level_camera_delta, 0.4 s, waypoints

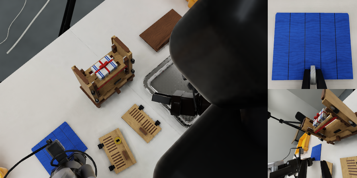R 67 681 222, -95 23 22, 31 83 46, 20. L -223 862 55, -40 79 47, 74 -3 67, 8. Camera 884, 0 94 34, 100 0 0

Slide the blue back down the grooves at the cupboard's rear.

R500500500500500500501 L500487502500500500492
